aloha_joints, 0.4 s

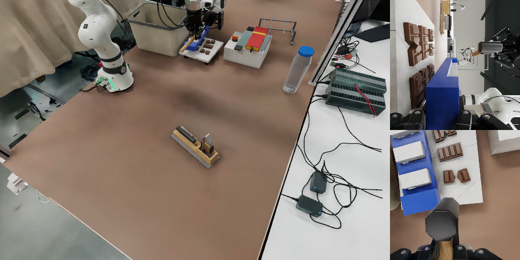R joints 21 -11 22 -143 17 133 -52, 314 -192 213, -8 13 -99, 99 -10 -9, 19. L joints -34 31 -8 -154 -137 90 96, 227 60 110, 10 -99 -1, 0 -1 100, 33. Camera 862 -1147 851, -31 50 -81, 88 48 -3
[-0.591, 0.547, -0.142, -2.681, -2.384, 1.571, 1.684, 0.37, 0.370, -0.192, 0.378, -2.491, 0.296, 2.328, -0.914, 0.21]

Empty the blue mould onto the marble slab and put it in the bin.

[-0.592, 0.509, -0.147, -2.699, -2.392, 1.601, 1.659, 0.01, 0.372, -0.287, 0.268, -2.601, 0.452, 2.430, -1.174, 0.00]
